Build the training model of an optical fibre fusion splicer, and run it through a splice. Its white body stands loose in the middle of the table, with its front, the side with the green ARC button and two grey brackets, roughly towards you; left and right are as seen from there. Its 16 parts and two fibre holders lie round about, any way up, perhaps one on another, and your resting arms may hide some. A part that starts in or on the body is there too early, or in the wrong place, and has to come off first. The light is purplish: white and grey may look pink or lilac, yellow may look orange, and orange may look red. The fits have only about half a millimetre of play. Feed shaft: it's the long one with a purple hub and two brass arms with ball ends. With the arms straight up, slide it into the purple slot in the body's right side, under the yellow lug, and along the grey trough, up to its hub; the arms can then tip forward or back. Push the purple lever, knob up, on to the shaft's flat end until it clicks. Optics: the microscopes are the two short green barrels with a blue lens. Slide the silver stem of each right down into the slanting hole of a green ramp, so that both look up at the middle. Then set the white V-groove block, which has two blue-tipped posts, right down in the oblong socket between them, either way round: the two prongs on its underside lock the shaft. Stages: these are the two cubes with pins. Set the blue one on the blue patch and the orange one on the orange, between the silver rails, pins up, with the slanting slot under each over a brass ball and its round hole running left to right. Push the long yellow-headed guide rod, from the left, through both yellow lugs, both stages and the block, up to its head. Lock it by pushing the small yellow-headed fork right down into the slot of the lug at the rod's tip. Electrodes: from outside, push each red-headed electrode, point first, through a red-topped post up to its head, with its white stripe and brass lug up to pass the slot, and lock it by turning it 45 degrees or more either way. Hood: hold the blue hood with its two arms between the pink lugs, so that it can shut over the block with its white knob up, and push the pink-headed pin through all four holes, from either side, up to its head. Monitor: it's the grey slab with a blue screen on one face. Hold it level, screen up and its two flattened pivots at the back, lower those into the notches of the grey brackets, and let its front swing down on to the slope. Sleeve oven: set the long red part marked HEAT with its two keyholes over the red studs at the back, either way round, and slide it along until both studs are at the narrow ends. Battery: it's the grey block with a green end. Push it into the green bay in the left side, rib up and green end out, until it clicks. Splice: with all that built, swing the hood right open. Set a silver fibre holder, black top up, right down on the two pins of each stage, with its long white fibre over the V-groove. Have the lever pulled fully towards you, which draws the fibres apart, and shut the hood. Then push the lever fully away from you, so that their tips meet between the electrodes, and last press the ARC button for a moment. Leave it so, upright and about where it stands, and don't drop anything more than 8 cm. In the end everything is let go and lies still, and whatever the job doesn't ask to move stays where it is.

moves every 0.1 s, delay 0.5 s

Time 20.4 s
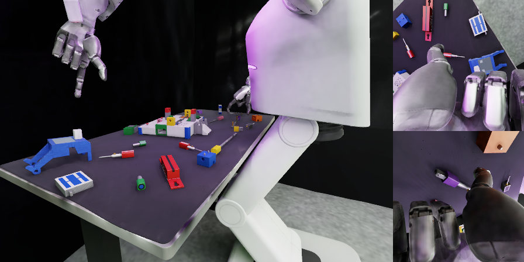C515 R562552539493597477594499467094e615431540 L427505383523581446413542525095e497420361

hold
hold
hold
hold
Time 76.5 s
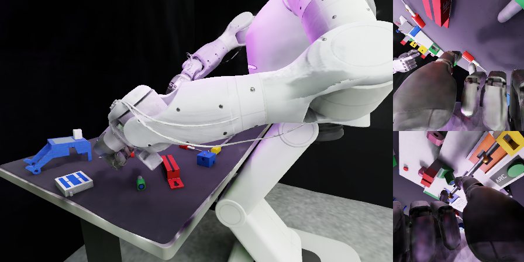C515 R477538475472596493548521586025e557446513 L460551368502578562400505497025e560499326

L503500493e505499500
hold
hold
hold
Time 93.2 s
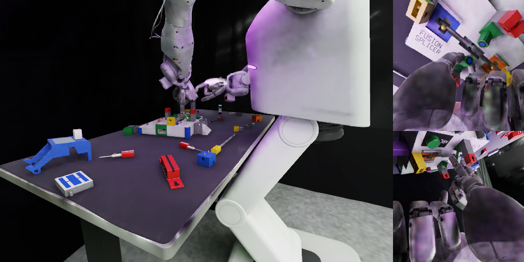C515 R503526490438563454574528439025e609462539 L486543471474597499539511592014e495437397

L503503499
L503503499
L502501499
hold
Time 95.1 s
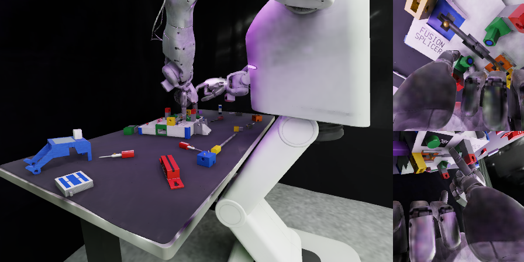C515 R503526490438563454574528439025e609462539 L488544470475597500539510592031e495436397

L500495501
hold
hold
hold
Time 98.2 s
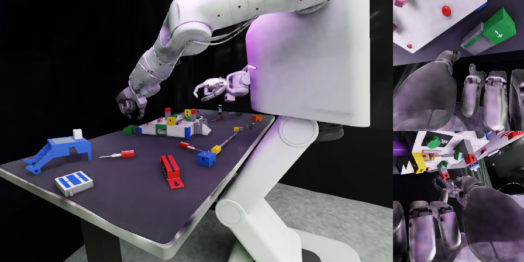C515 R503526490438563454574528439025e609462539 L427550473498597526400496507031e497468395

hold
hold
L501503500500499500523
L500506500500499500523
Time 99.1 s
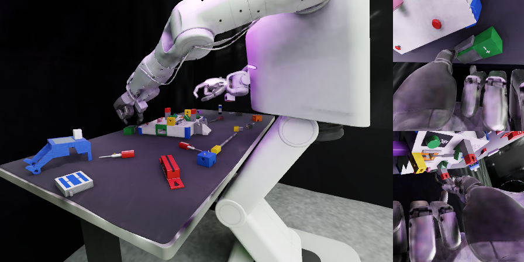C515 R503526490438563454574528439025e609462539 L426553471500597526400499502052e498471396

L500503501
L500503501
L500504501
L500504501
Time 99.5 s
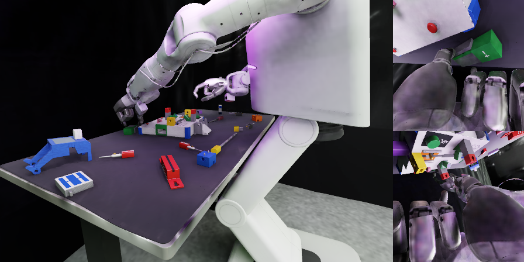C515 R503526490438563454574528439025e609462539 L426555471500597526400499502053e499473398

L501504501
L501503500
L500504500
L500502500
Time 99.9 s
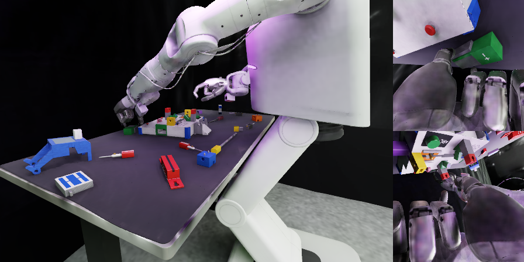C515 R503526490438563454574528439025e609462539 L426556471499597526400499502053e501475400

L501502501
L499503500
L500504501
L500502501
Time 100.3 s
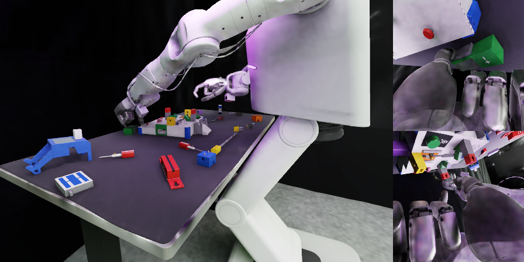C515 R503526490438563454574528439025e609462539 L426558471500597526400499502053e502476402

hold
hold
hold
hold
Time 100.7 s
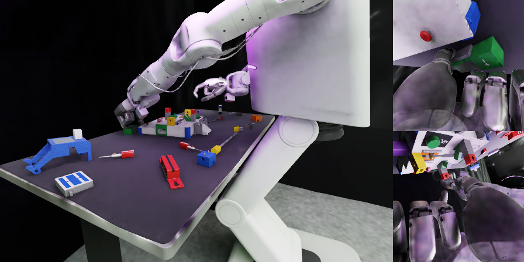C515 R503526490438563454574528439025e609462539 L426559471500597526400499502053e503477404

L500500500500500501480
L500500500500500501480
L499500498500499500492
hold
hold
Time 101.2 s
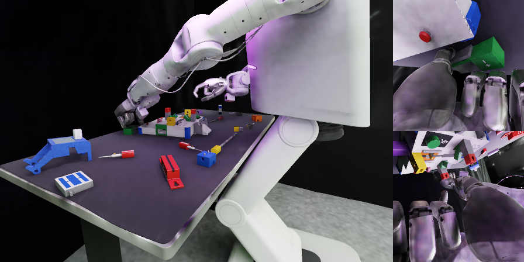C515 R503526490438563454574528439025e609462539 L426559472500597526400499502053e504477405

hold
L499500499500500500506
L498500497
L499500497
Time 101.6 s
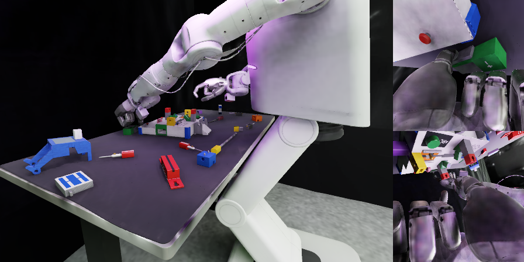C515 R503526490438563454574528439025e609462539 L426559472499597526400499502042e504477404

L498500496
L498500496
L498499496
L497499496
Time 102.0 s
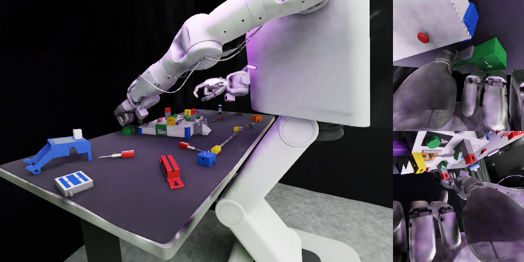C515 R503526490438563454574528439025e609462539 L426559471499597526400499502042e504477404

L497500496
L498500497
L498500496
L499500496
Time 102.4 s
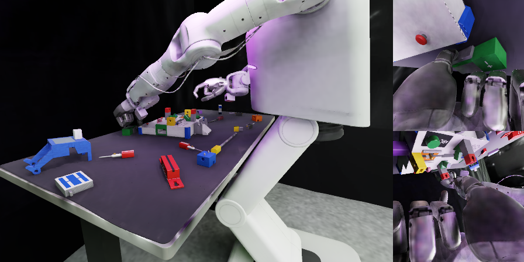C515 R503526490438563454574528439025e609462539 L426559470500597526400499502042e503477402

L498499496
L498500497
L499500499
hold
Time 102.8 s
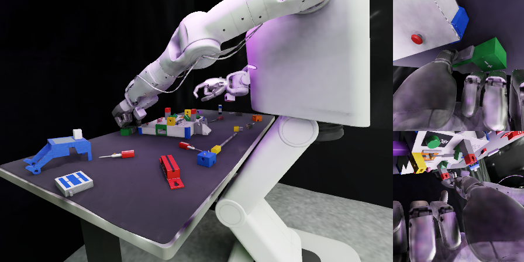C515 R503526490438563454574528439025e609462539 L425559468499597526400499502042e502477401

hold
hold
L499500500500501500515
L499500500500501500515
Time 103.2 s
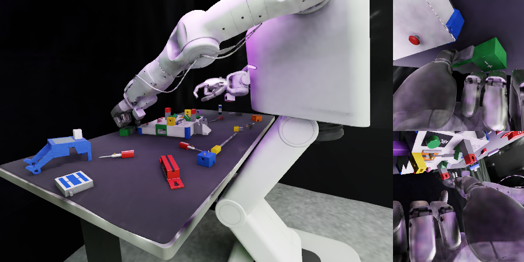C515 R503526490438563454574528439025e609462539 L424559467499597526400499501042e501476400

L501500500500500499508
hold
hold
hold
L500501495503500500500
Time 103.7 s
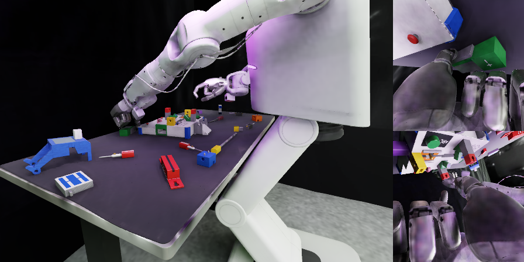C515 R503526490438563454574528439025e609462539 L424559467499597526400499502051e502476400

L500501490506501500500
L497501486506500500500
L498500488506500500500
L499500490505500500500
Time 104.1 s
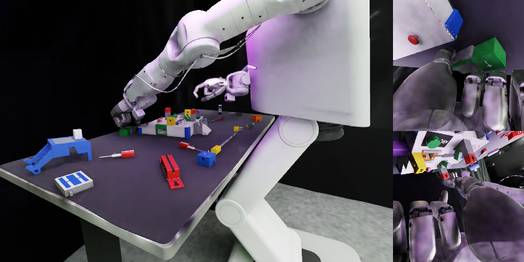C515 R503526490438563454574528439025e609462539 L424559467500597526400499502051e501476398

L498500490504500500500
L499501493504500500500
L499501494503500500500
L500501494503501500500
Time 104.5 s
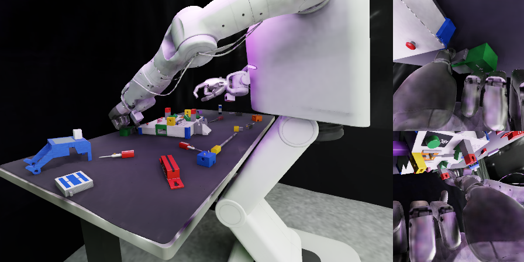C515 R503526490438563454574528439025e609462539 L424559463500594534400499503051e498476392

L500501493503501499500
L500502493502500499500
L500500495502500500500
L500500496503500500500
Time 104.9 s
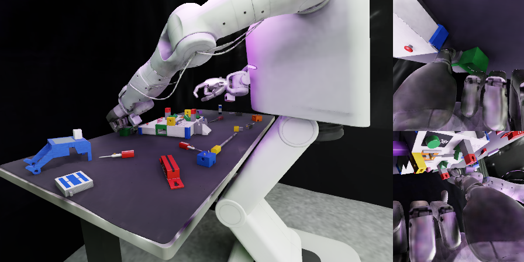C515 R503526490438563454574528439025e609462539 L424559460500592540400498503051e497476387

L499500496
L499500496502500500500
L499500496
L500501496502500500500
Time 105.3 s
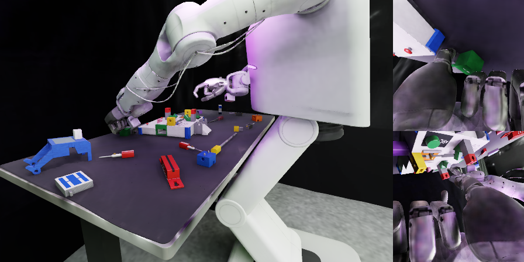C515 R503526490438563454574528439025e609462539 L424560458501590543400499504051e497477384

L500500496503500500500
L499500496
L499500496502500500500
L500500496
